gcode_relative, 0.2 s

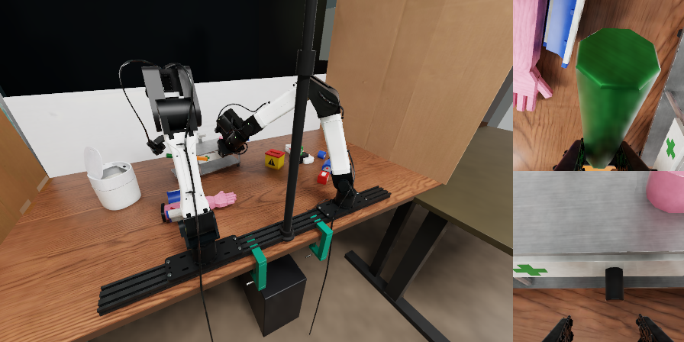R 412 58 140, 75 16 -64, 19 -98 -2, 36. L 334 223 193, 3 -18 -98, 98 17 -1, 15. Camera -386 284 528, 77 -37 -51, -43 -90 0

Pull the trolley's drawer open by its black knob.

T1 G91 G1 X-1.0 Y0.5 Z0.4 A-0.1 B-0.3 C0.2 S36.2
T2 G91 G1 X-0.3 Y-0.4 Z0.9 A-0.2 B0.0 C0.2 S0.0
